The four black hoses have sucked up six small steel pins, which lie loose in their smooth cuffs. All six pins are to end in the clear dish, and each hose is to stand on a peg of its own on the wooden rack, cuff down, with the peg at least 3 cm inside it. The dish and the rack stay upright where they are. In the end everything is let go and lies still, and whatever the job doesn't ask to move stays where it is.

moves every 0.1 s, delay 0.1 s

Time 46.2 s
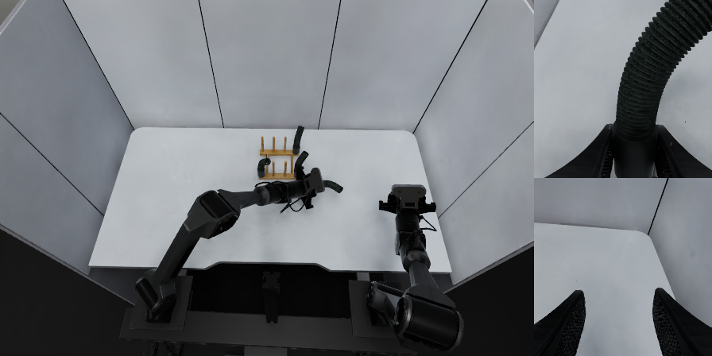C558 R601712374521534592597481484046 L544753401567558546524542412028

L482449505491504475490
L467445513492504478490
L454443519493504479490
L447449529494503481490
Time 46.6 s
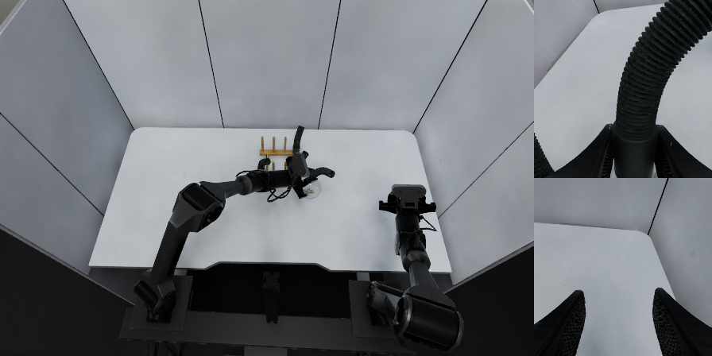C558 R601712374521534592597481484046 L538739403583542537529524407028

L444456538495502483490
L446468547496502484490
L447475554497502485490
L449490556497502485490
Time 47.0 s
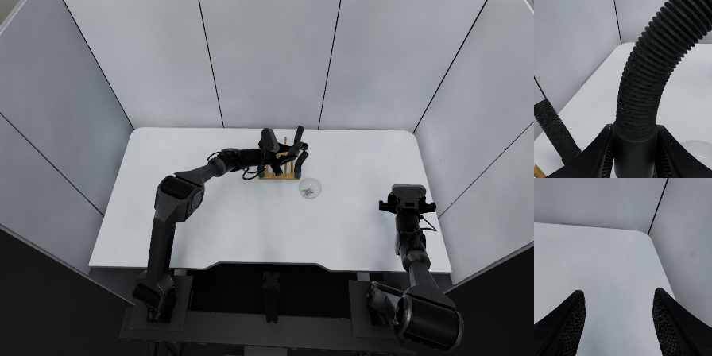C558 R601712374521534592597481484046 L520725418590527533531513406028

L448503557497501486490
L451511554498500486490
L454514550499499486490
L465511536499499489490
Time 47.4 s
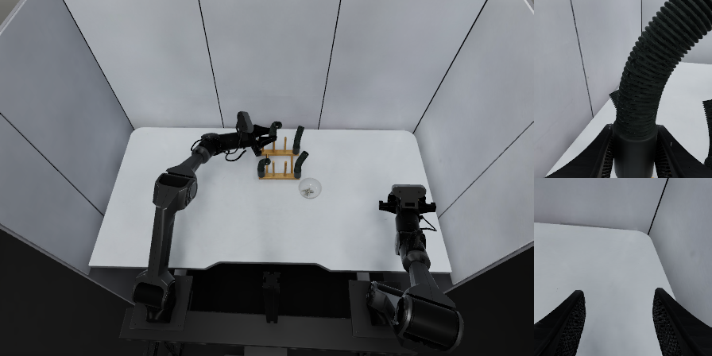C558 R601712374521534592597481484046 L505727438594514533532505405028

L474508524499499492490
L487502512500500495490
L495497505501500497490
L498496502
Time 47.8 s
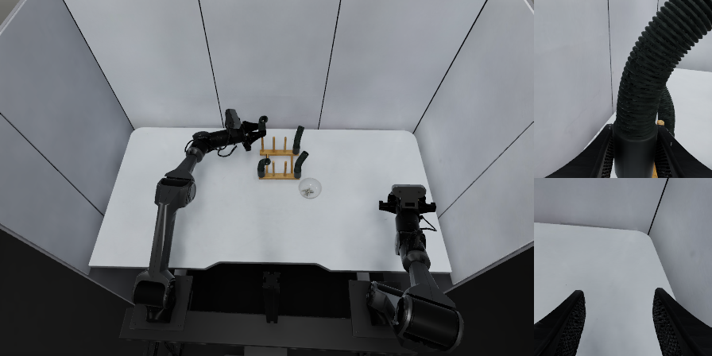C558 R601712374521534592597481484046 L497731446594507533533501406028

L499496501
L498496501
L498496502
L498496502
L498496502
L499497501
L499498501
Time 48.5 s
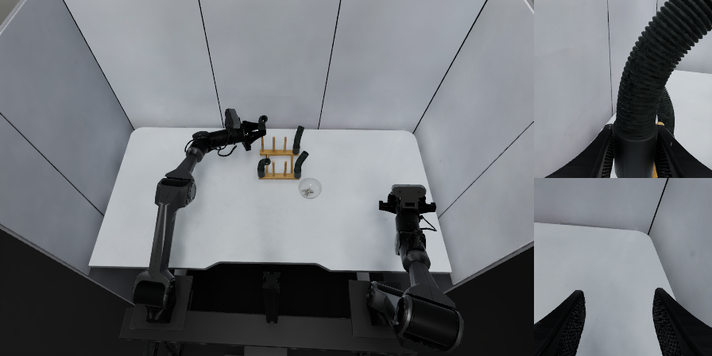C558 R601712374521534592597481484046 L497730446594506533533501406028

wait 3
L500505500499500500490
L500510499498500500490
L500514500
L500519500497500500490
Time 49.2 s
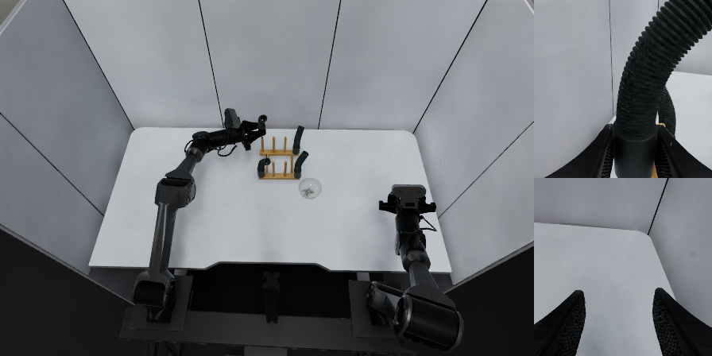C558 R601712374521534592597481484046 L497731446594506534534500406028

L500524501497500501490
L501525502
L501530502498500500490
L501536502
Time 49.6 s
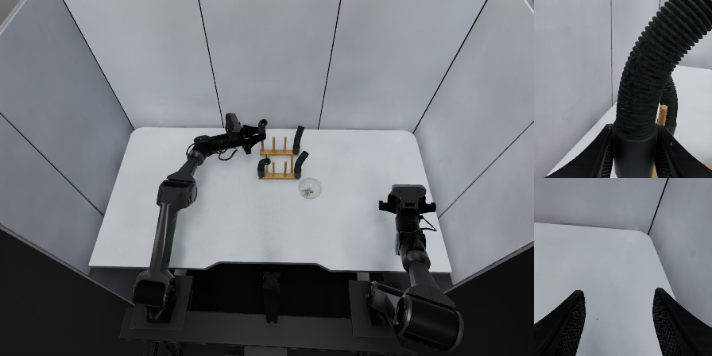C558 R601712374521534592597481484046 L497738446594507534534498406028

L501538501497500501490
L500538500497500501490
L500529499
L500522499498500501490
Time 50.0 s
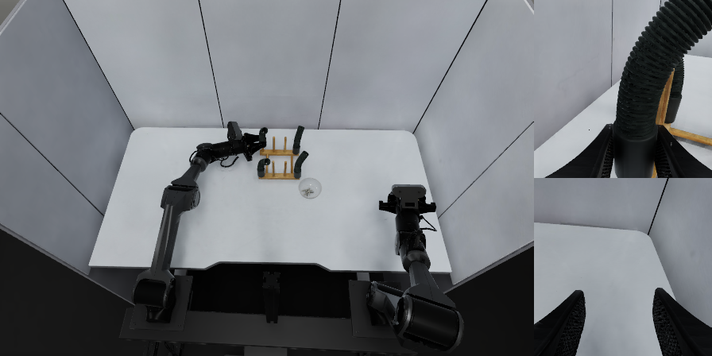C558 R601712374521534592597481484046 L497749446594508533534495406028

L500512499
L500505500
L500502501
L500502500
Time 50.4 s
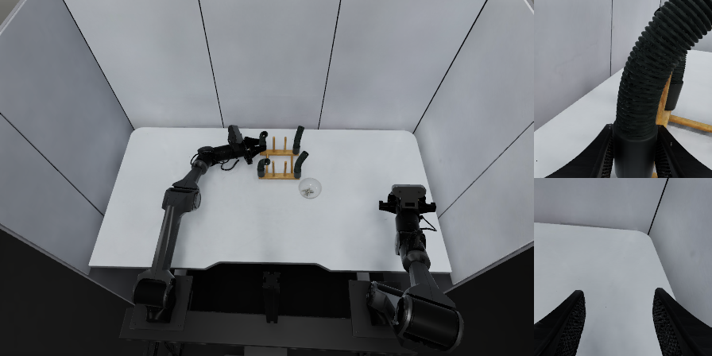C558 R601712374521534592597481484046 L497753446594509533534494406028

L500503500
L500504500
L500503500
L500503500
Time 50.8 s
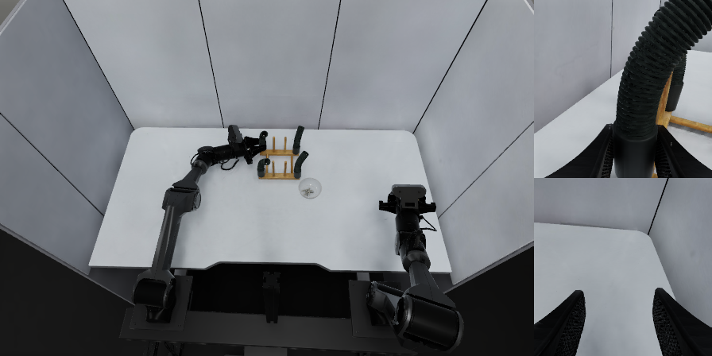C558 R601712374521534592597481484046 L497753446594508533534495406028

hold
hold
hold
hold
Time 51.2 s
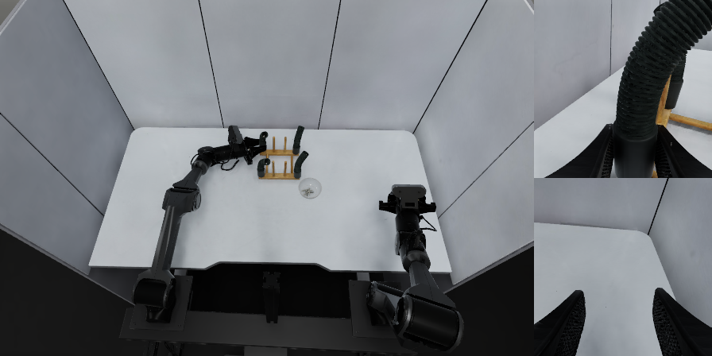C558 R601712374521534592597481484046 L497754446594509533534495406028

hold
L500500500499500500519
L500499500499500500519
L491497497499500500513
L482495494498499501500
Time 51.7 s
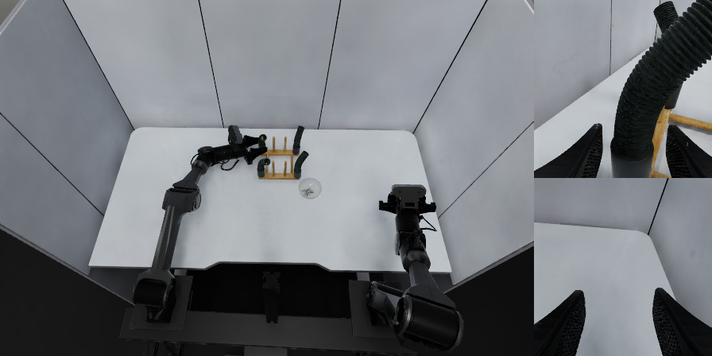C558 R601712374521534592597481484046 L497754446594509533534494406045

L471485489496498502500
L462474487495496503500
L459460485494494503500
L459453484493493503500
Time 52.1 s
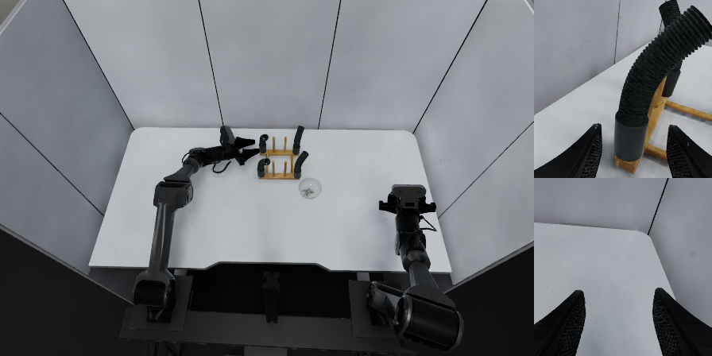C558 R601712374521534592597481484046 L487751443592515536538488408046

L469460487495495503500
L478471490496496503500
L490486493497498502500
L497495494
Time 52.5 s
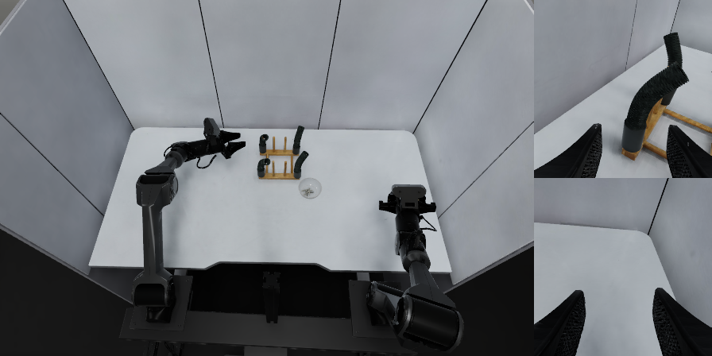C558 R601712374521534592597481484046 L476739440589520541544485411046

L500498496
L501498497
L501497498
L501497498
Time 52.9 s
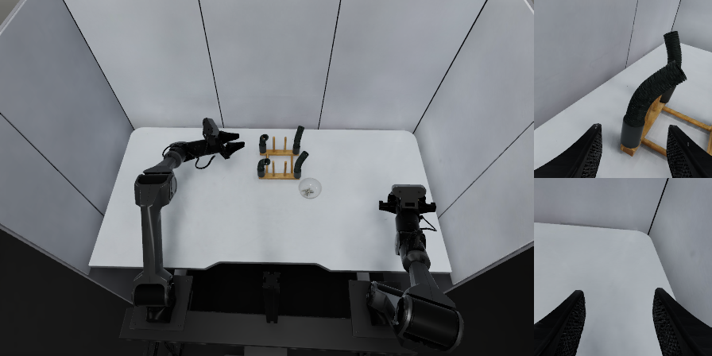C558 R601712374521534592597481484046 L476739440589521541544484412046

L501497498
L501498499
hold
hold
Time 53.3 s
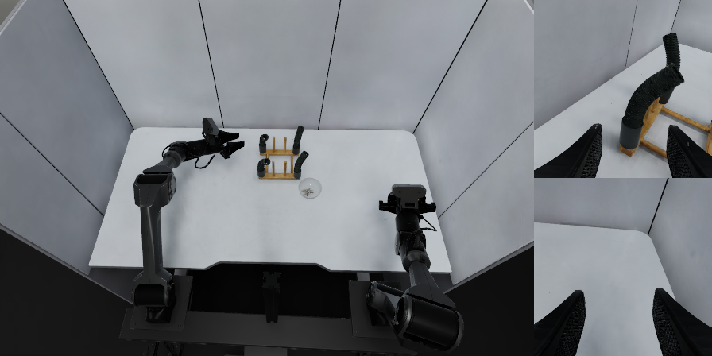C558 R601712374521534592597481484046 L476738439589521541545484412046

hold
hold
hold
hold
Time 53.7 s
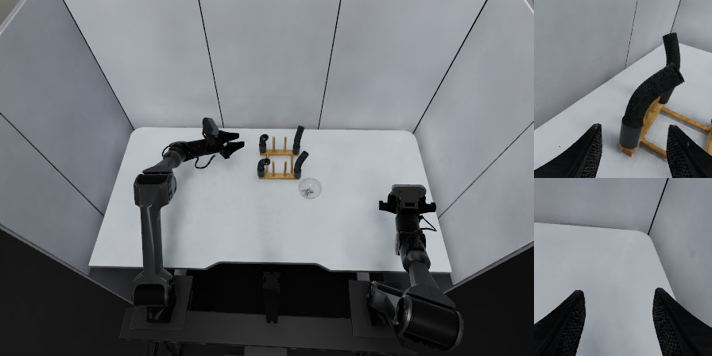C558 R601712374521534592597481484046 L476738439589521541545484412046

hold
hold
hold
hold
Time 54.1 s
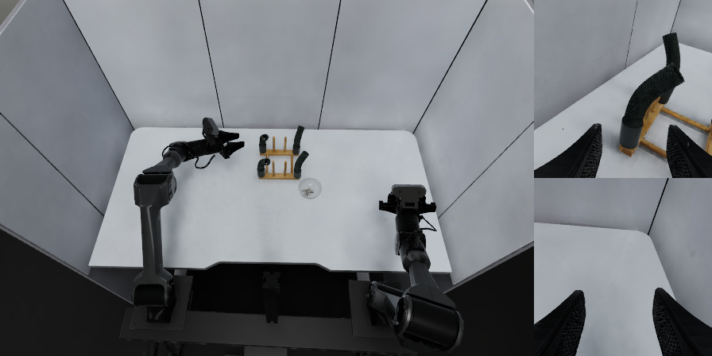C558 R601712374521534592597481484046 L476738439589521541545484412046

hold
hold
hold
hold
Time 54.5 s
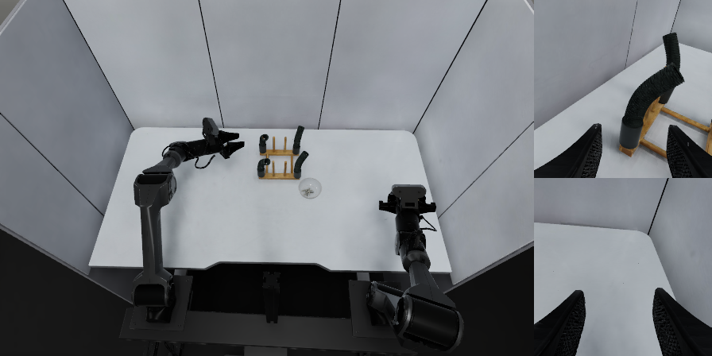C558 R601712374521534592597481484046 L476738439589521541545484412046

done
